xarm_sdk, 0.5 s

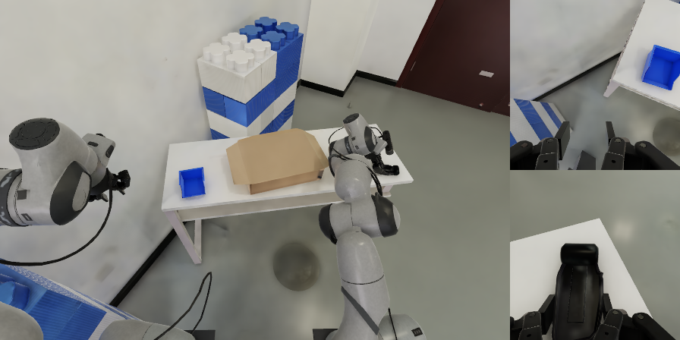R 708 -596 774, -13 -62 -78, -98 22 0, 54. L 350 424 1108, 29 16 -94, 50 -87 0, 43. Camera -54 8 1706, 63 1 -78, -1 -100 -1
right.set_servo_cartesian([707.9, -596.1, 774.2, -179.8, -39.1, -102.6])
right.set_gripper_position(524)
left.set_servo_cartesian([350.4, 424.3, 1108.4, 179.8, -19.6, 29.8])
left.set_gripper_position(417)

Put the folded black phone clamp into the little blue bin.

right.set_servo_cartesian([710.9, -578.8, 828.3, -180.1, -39.2, -102.4])
right.set_gripper_position(140)
left.set_servo_cartesian([350.2, 424.4, 1108.6, 179.8, -19.6, 29.8])
left.set_gripper_position(421)
